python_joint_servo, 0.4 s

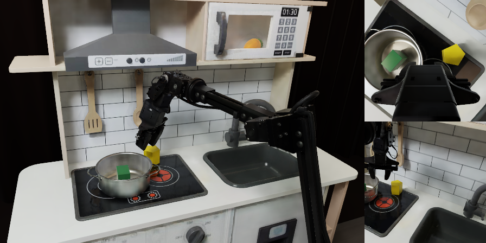R joints 15 19 -22 11 76 -20, 401 138 88, 24 26 -94, 57 -82 -8, 26. Camera -199 332 394, 84 -39 -37, -41 -91 4
arm.servo_j([0.260, 0.325, -0.382, 0.200, 1.318, -0.352])
arm.gripper.move(0.026)

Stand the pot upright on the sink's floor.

arm.servo_j([0.268, 0.351, -0.420, 0.220, 1.341, -0.309])
